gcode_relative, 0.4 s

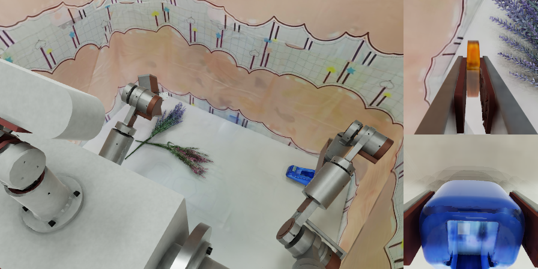R 556 -390 36, 0 0 -100, -100 -1 0, 54. L 582 273 127, 65 15 -74, -62 -46 -64, 8. Camera -35 -224 920, 54 27 -80, 45 -89 0

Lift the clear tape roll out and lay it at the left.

T1 G91 G1 X0.0 Y0.0 Z0.0 A0.0 B0.0 C0.0 S12.5
T2 G91 G1 X-13.0 Y60.8 Z-5.7 A6.2 B6.0 C-3.0 S0.0
